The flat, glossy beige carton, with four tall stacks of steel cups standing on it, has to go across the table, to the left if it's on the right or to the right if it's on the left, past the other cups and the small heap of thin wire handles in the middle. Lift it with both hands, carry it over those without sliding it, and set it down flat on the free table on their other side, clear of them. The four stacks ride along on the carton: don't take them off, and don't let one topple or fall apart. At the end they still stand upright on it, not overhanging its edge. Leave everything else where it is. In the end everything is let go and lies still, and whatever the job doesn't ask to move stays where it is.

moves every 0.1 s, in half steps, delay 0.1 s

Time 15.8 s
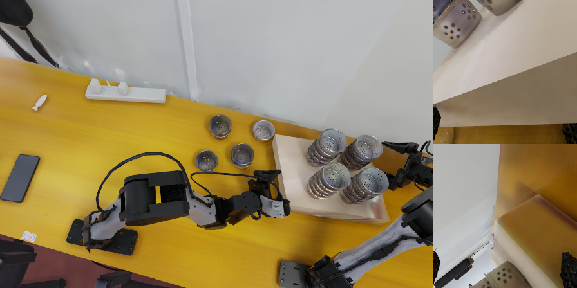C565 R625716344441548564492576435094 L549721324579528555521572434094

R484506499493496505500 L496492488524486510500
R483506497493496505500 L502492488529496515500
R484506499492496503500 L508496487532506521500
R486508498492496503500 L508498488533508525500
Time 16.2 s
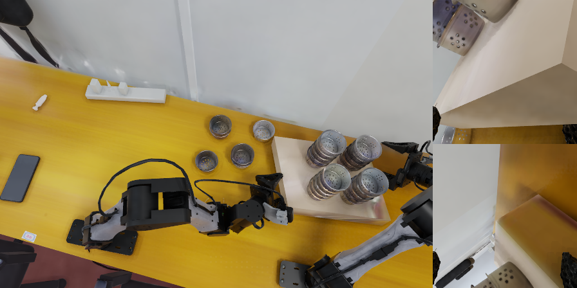C565 R625716345440548564492576435094 L550720321576525561516582446094

R485508496492496503500 L507500491533510527500
R487508496492496503500 L507502493535510527500
R487508496492496503500 L505504495535510527500
R489508496492498501500 L502506500532508523500
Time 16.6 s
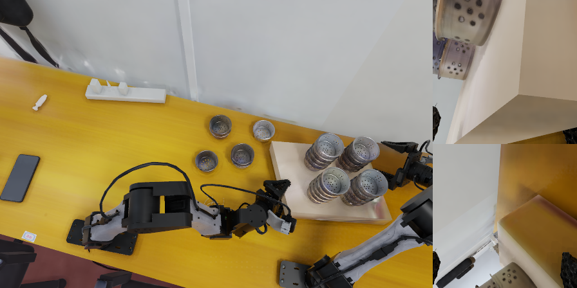C565 R624715345440548564491576435094 L553720317578525557500592460094

R491510495494498501500 L499504504526504520500
R493510495494498499500 L497506507523502518500
R495510497494496499500 L497506509523502516500
R497510496495496497500 L496506511525502516500
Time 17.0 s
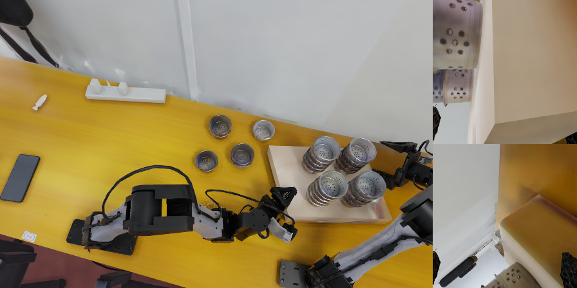C565 R623715345439547564490575435094 L555721313581526553486596475094

R499510496495498497500 L493504517518498509500
R503508495 L490502524509492505500
R504508497 L487498531504488499500
R506508497 L485498533500486498500
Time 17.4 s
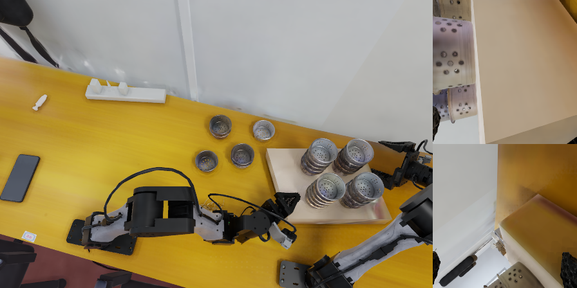C565 R622715345438547563490574434094 L557722311582527551478596485094

R506508497 L485498533499486496500
R506508497 L485498533499486496500
R506508497 L487498531497486496500
R506508497 L487498529497488496500
R506508497 L487498529497488496500
R506508497 L489498528497488496500
R504506497 L488498526497488496500
R504506499 L488498526497488496500
R504506499 L488498526497488496500
R504506499 L488498526499488496500
R504506499 L488498526499490496500
R504506499 L488498526500490498500
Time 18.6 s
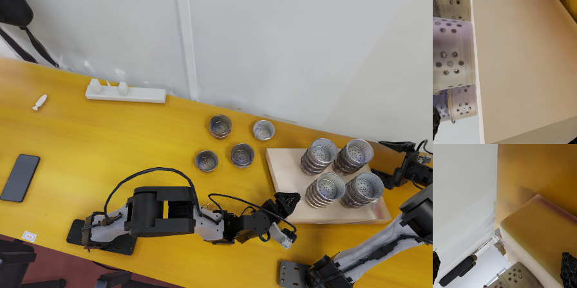C565 R622715345438547563490574434094 L557722311582527551478596485094

R504506499 L488498526499490496500
R504506497 L488498526499490496500
R504506499 L488498526500490498500
R527506479501512496500 L489504520500492498495
R550508459501524494500 L490510514500492498495
R557506452503528493500 L492510512500494498490
R559502438505530491500 L493512507500496500490
R558496432512530484500 L496514501500498500490
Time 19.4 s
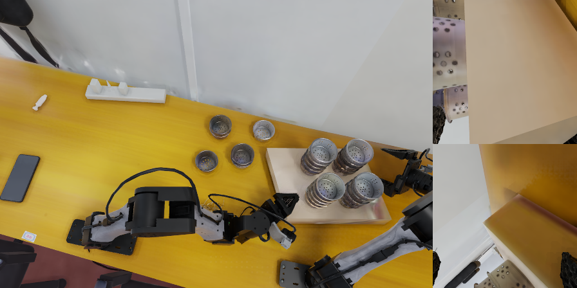C565 R624718339442549565484571432093 L556723311581527551477596485083

R555488438517526479500 L497512496500500500490
R550486433518520475500 L498506498498500498490
R545488428520514472500 L498496500497500496490
R539492431520510472500 L498492500495498495490
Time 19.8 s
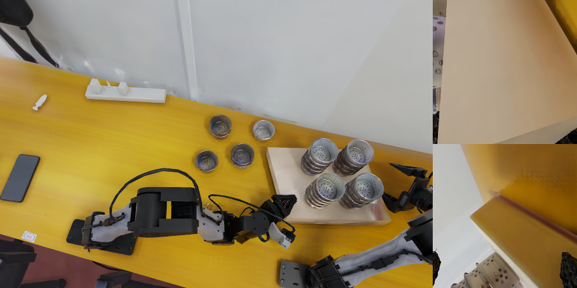C565 R628719328451550572477572434093 L556725311581528552477596484068

R532494424519504470500 L498484502495498493490
R525494419521498468500 L500478500492498491490
R520490424521496468500 L500474502492498489495
R513488421521490468500 L500470502490498488495
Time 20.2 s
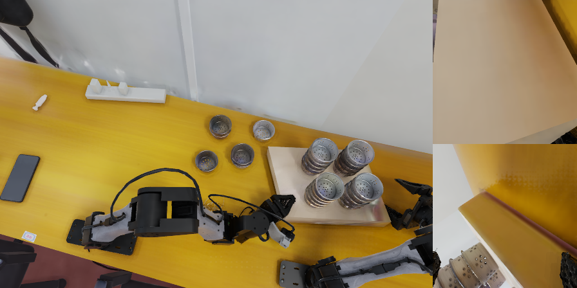C565 R630721316457550575480576438093 L556726312580528553477596484063

R510488427523486466500 L500466502490498488495
R509490432523484466500 L500466502490500488505
R509494444519486470500 L502464500492500487500
R506498452518486473500 L502464498494500489500
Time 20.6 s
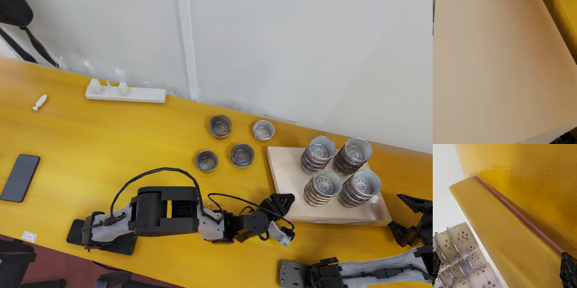C565 R629720305457550575492581442093 L555726313580528553478596481062

R506502461516486477500 L502464498494502489500
R506506463515488479500 L502464498494502489500
R511506472513492484500 L501464496494502489500
R521508478515496479500 L501464496494502489500
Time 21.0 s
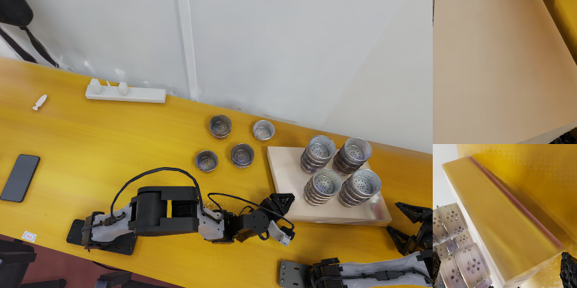C565 R626719299453550573501583444093 L555726313580528553479596481062

R523506480517498479500 L501466496494502491500
R527508479516498477500 L501468496496500490500
R527508477517498479500 L503472495499498492500
R527510477517498479500 L505476493
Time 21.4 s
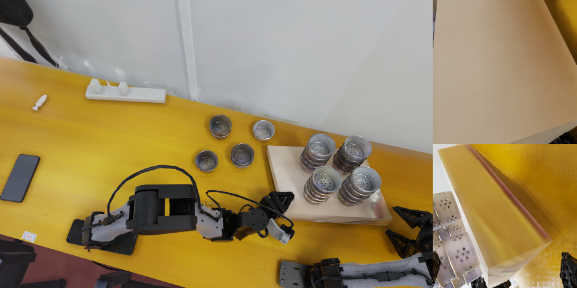C565 R625719297450549571506584446093 L555724314581528552480596478062

R528508483517500479500 L505480493
R531508489515504479500 L505480493
R534506494513506482500 L505482493
R534506496512508484500 L505484495
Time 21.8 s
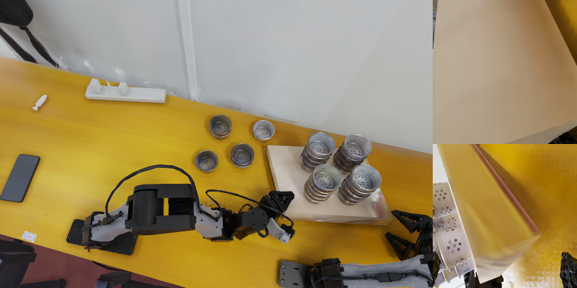C565 R624720295449549571510585448093 L555724314581528552481596477061

R534506496512508484500 L504484497
R534506496512508484500 L504486497504500497505
R532506499510508486500 L506488497
R529506503508506488500 L506490497
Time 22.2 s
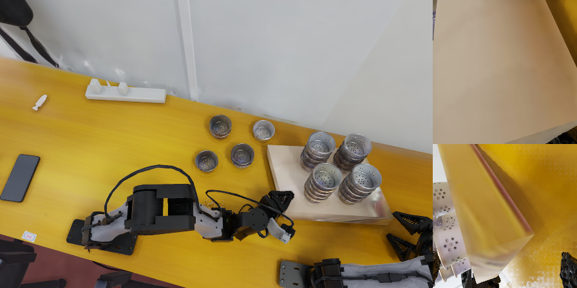C565 R625720293450549572511586450093 L555723314580528553482596478060

R525504506508504488500 L506490497
R521502505506504489500 L506492497
R513502504503502491500 L506492497
R508502501 L506492497
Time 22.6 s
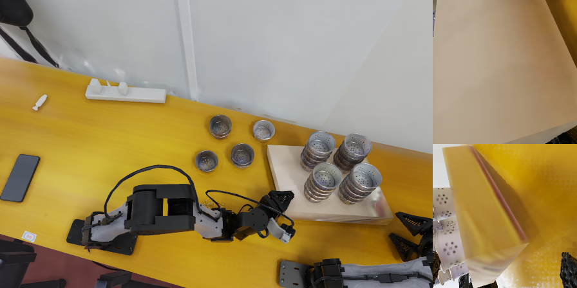C565 R627720294453548574513587452093 L555723314580528553482596478060

L506492497
L506492497
L506492497
L506492497
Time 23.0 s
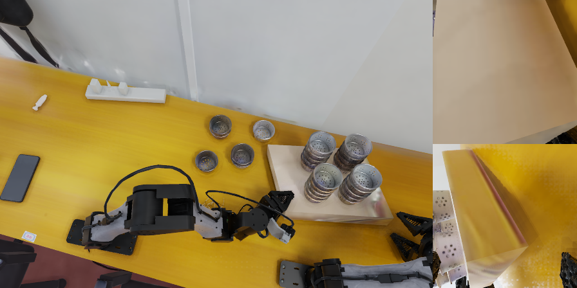C565 R628721294454548575514587453093 L555723314580528553481596479060

L506492497
L506492497
R485498505505502503500 L506492497
R469498511511504506500 L506492497
R462498525513504508500 L506492497
R463498531513502506500 L506494497
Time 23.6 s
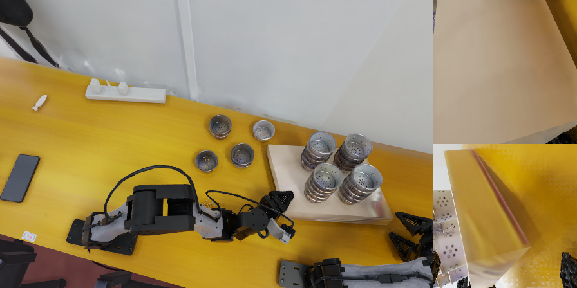C565 R627721295454546576512588454093 L555723314580527553481596479060

R475496535512502500500 L504494499
R481494530508500499500 L504496499
R482492525506500499500
R486492523
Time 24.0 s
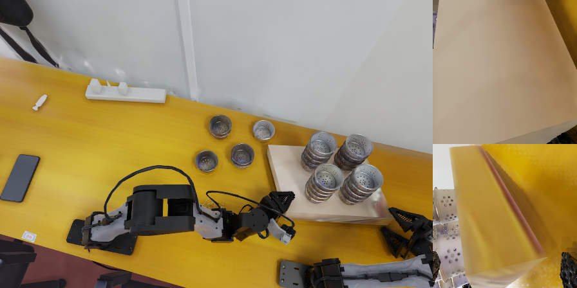C565 R623722298454541579509590458093 L555722313580527553482596479060

R483492521504500501500
R482490523
R482490523504502501500
R479490522
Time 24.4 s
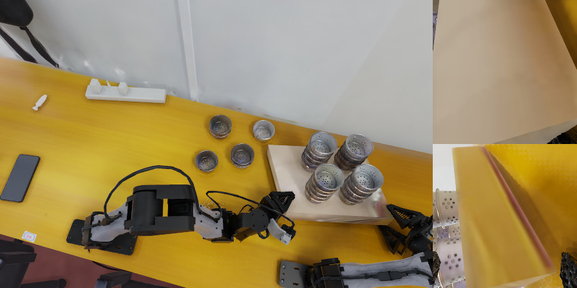C565 R622722301454539580509591460093 L555722313580527553482596479059

R485490517
R490488512
R491488508 L500500502500500498505
R491488508
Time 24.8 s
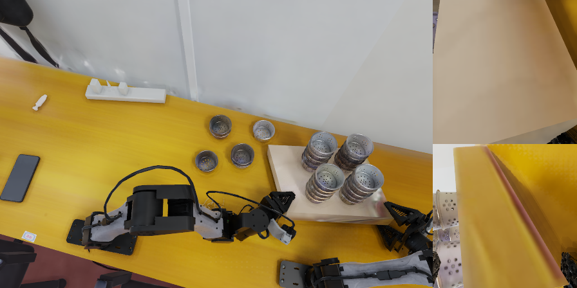C565 R621722303455538580508592461093 L555722313580527553482596479059

R489488506
R491490506
R494494503
hold
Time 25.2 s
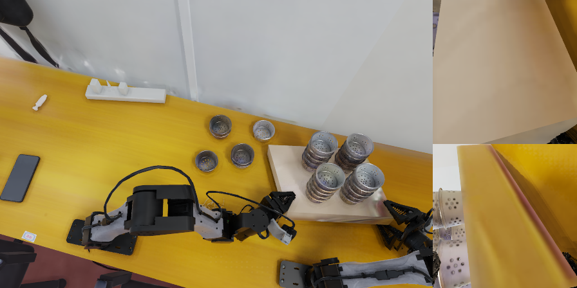C565 R620721303455538580509592461093 L555721313581526553483596479059

L498504500
L498504500
L498506500
L498506500
L498506500
L498506500
R500502500502498500495 L498504500498500502536
R500502500502498500495 L498502500498500502536
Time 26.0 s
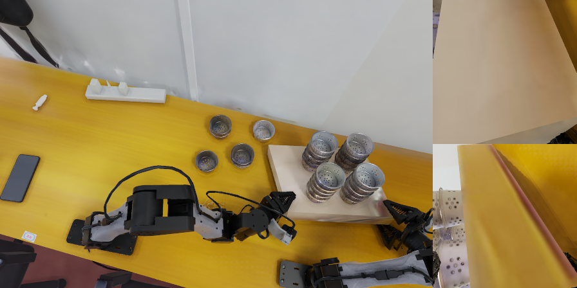C565 R620721303455538581508592461092 L556721313581525553484596479066

R500500500500500500490 L496504499499500504520
R500500500502500502490 L494510499499500506500
R498498500500500502490 L494510499499500508500
R498498500500500502490 L494512499499500508500
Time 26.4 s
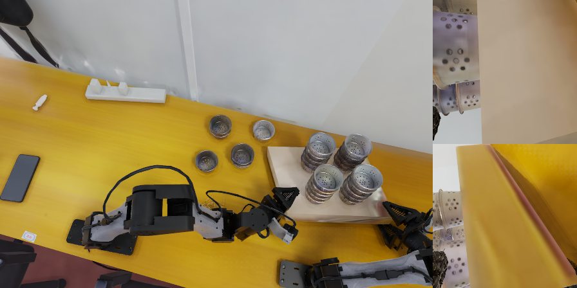C565 R620721303455539580510592461080 L556719313582523553487597479094

R498498500501500504490 L464512492500500510500
R498498500501500504490 L437512484500500510500
R498498500501500504490 L419516479498500511500
R498498500501500504490 L421524491489496518500
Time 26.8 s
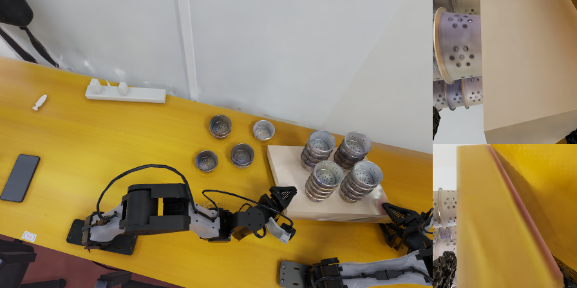C565 R620721303455539581510592461066 L553716313582522553488597479094

R498500500500500502490 L433532497478492526500
R498500500500500502490 L436544505471488535500
R498500498498500502495 L430584508467486548500
R498500498498498502495 L430618506471488558500
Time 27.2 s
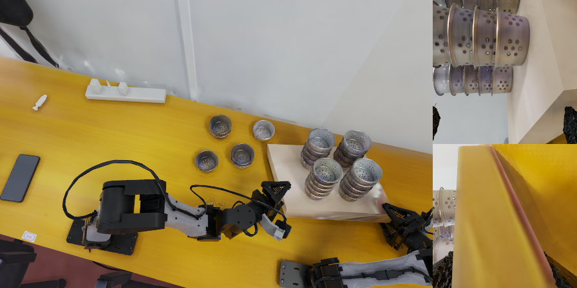C565 R620721304455538581510592462061 L548703313583519553497596471094

R498500498498498502495 L436644505480492562500
R498500498498498502505 L442650506488494561500
L446638505493496556500
L450628504458482527500
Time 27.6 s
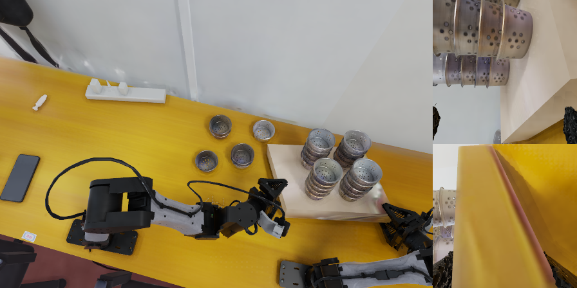C565 R620721304455538581510592462061 L546704313581526553495592462094

L450624504423466501500
L452622504395454479500
L452620504379446467500
L452618502372444461500
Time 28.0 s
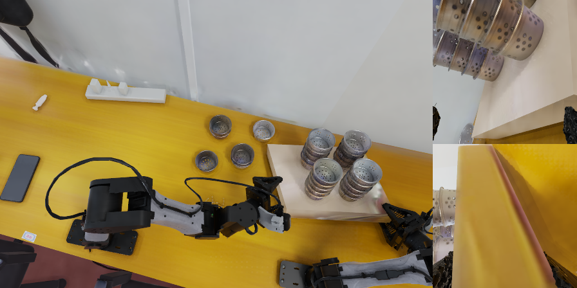C565 R620721304455538581509592462061 L545705313580528553518573434094

L452620502369442459500
R495502497 L457608499366440451500
R493504497 L461598498367438445500
R493502497 L461598498367438445500
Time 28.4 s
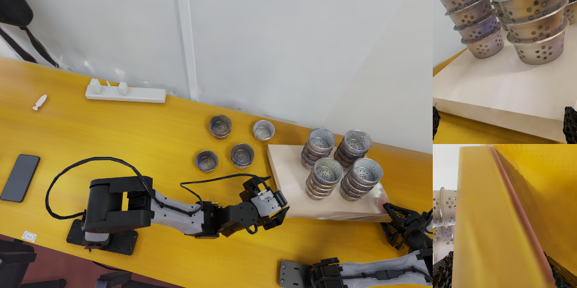C565 R621720304455538581510592462061 L544707314578531554554509416094

R493502497 L461600498367438447500
R493502497 L461600498367440447500
R493502497 L459602499367440447500
R493502497 L459602499367440447500
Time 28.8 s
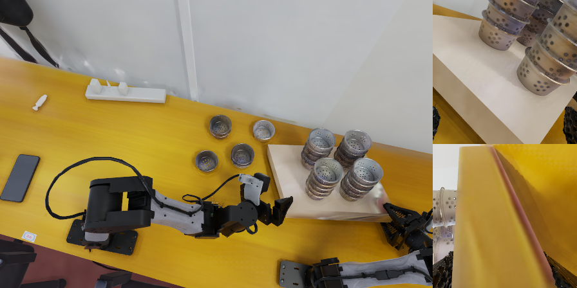C565 R621720304455538581510592462061 L545707313579531554559436451094

R493502497 L459602499368440449500
R493502497 L465608500402456474500
R494504499 L469612499437472500500
R496502499 L476614500465484520500
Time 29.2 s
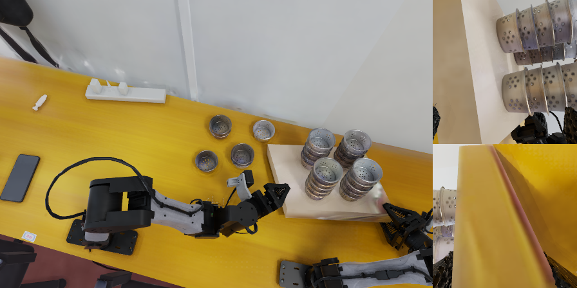C565 R621720304455538581509592462061 L545706313579530554530405509094

L478620502479492530500
L478632502486496539500
L470644501491498546500
L465648500496498549500
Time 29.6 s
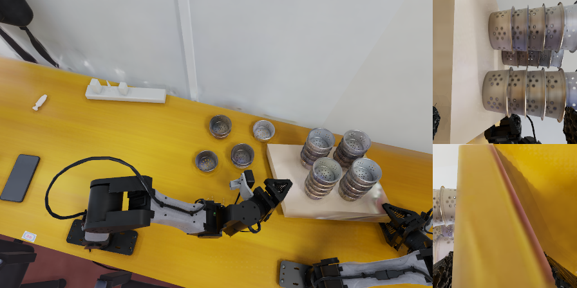C565 R620720304454538581509592462061 L548703314580527553518404521094

L462646500498500551500
L462642500498500551500
L462642500498500551500
L462642500498500551500
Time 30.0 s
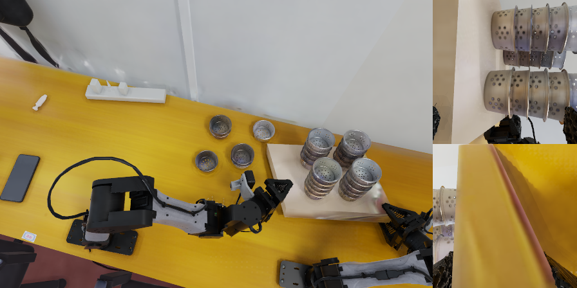C565 R620720304454538581509592462061 L548704314580528553518404523094

L466634502498500547500
L466612502499500543500
L468586501498500535500
L471568499499500531500
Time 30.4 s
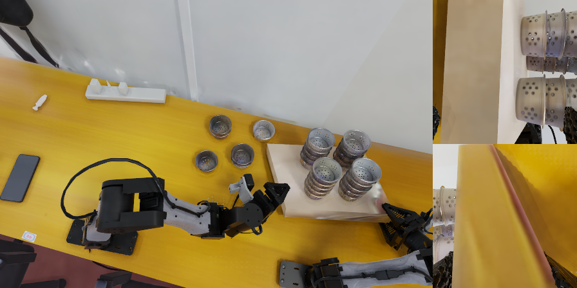C565 R620720304454538581509592462061 L547713314577534553526406523094

L471566499499500531500
L471566499499500531500
L471566499499500531500
L473562498499500529500
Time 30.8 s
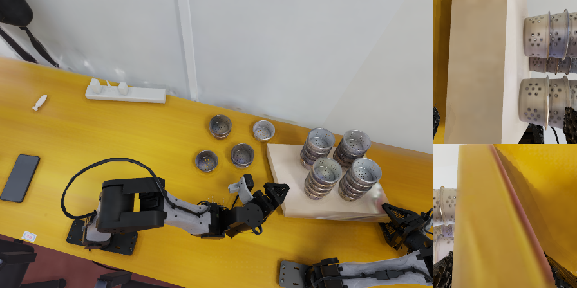C565 R620720304454538581508592462061 L547714314577536553527407523094

L475554498498500525500
L480540499499500518500
L484528499500500514500
L488520500499500508500
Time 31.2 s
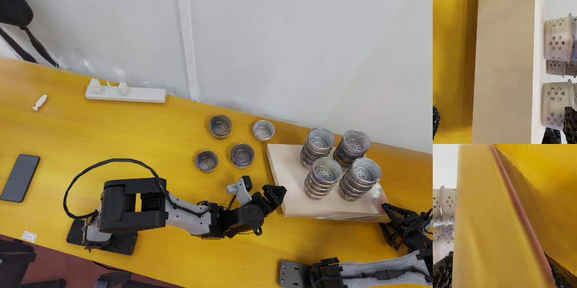C565 R620720304454538581508592462061 L545719314574542553535409524094

L492512499
L496506499
hold
hold
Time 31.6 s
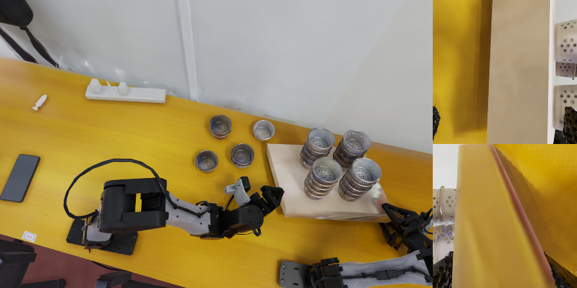C565 R620720304454538581508592462061 L543722313572545553538411524094

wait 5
L502496502
hold
L502496500
L516494510495494497500
L527494518491486493500
L539492528495484493500
L542486532499484492500
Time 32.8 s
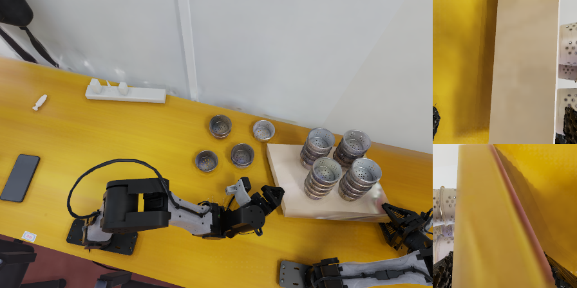C565 R620720304454538581508592462061 L545723314571546553537411527094

L534486533503484495500
L521488527506486497500
L516488526506486499500
L514488526506488499500
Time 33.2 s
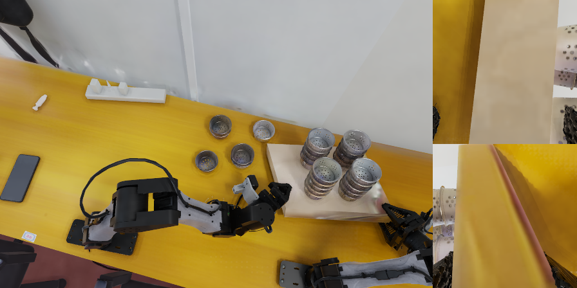C565 R620720304454538581508592462061 L550723316571544555533410529094

L516488526506488499500
L517490528506488499500
L516490526506486499500
L516490526506486499500
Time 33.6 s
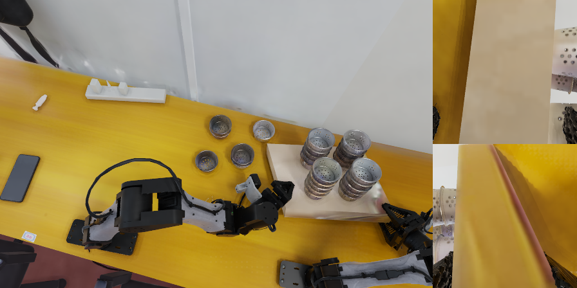C565 R620720304454538581508592462061 L553723318570543557531410529094

L510492523506488501500
L505492519506490501500
L501492516504492501500
L501492516504492501500
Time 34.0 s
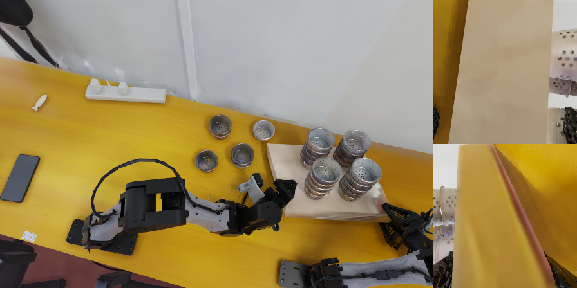C565 R620720304454538581508592462061 L554723319569541559530409529094

L501492516504492501500
L501492516504492501500
L502492514504494501500
L501492508
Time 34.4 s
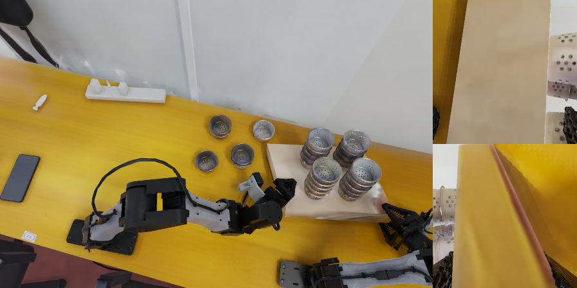C565 R620720304454538581508592462061 L554722321568541561529409529094

L500494502
hold
hold
L502496498
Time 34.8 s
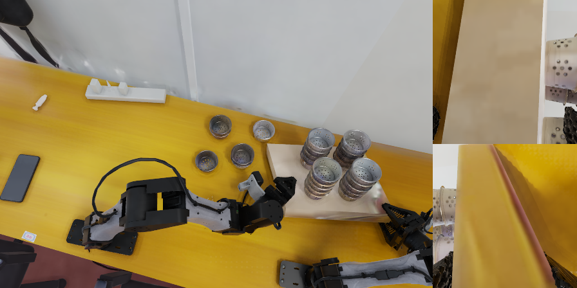C565 R620720304454538581508592462061 L554722322566541563529409528094

L502496498
L502496498
L502496498
L502496498
L502496498
L502496498
L502498498
R500500500500500500490 L502498498500500498493
R498498500 L502500498500500498493
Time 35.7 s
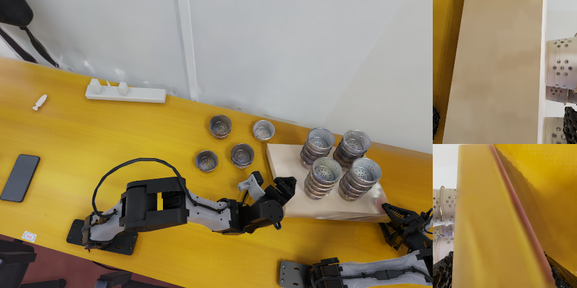C565 R620720304454538581508592462061 L554722322566541563530409528093

L502504500500500498486
R498498500500500502486 L502506500500500498486
R498498500502498498493 L502504500500500498486
R498498498503498495493 L502504500500500498486
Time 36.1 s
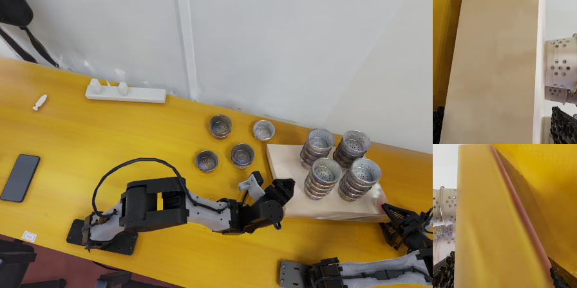C565 R620721304454538580509592461059 L554722322566541563530409528074

R498498498505496491493 L502504500500500498486
R498498500506494489490 L502504500500500498486
R498494498514492486490 L502492498506500497486
R496490499519492483490 L501482496510500496493
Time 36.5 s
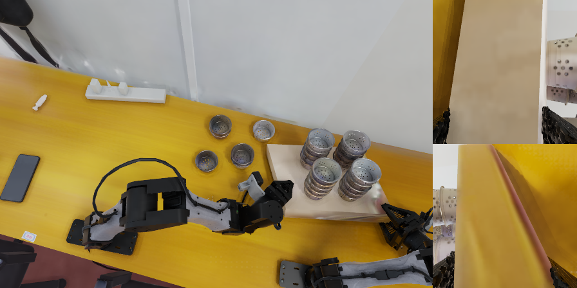C565 R620721304454538580509592461059 L554723322566541563530409528062

R496486499527490479490 L499474496513500496493
R496482499533488476490 L497466496517498495493
R495486497529488477490 L498470498515498495490
R495488497529488479490 L498466498515500495490
